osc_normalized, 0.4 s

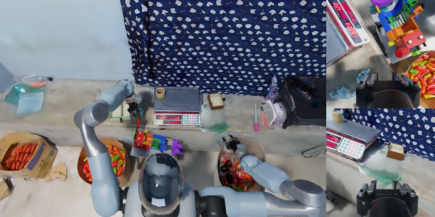R 462 -417 99, 80 20 -57, 36 -92 19, 43. L 580 202 138, -6 -11 -99, -86 52 0, 32. Camera -88 -12 1334, 52 2 -85, 4 -100 0

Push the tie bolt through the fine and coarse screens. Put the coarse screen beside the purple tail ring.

[0.079, -0.274, -0.040, 0.019, 0.130, -0.177, 0.15, 0.042, -0.011, -0.042, 0.054, -0.089, -0.197, 0.39]
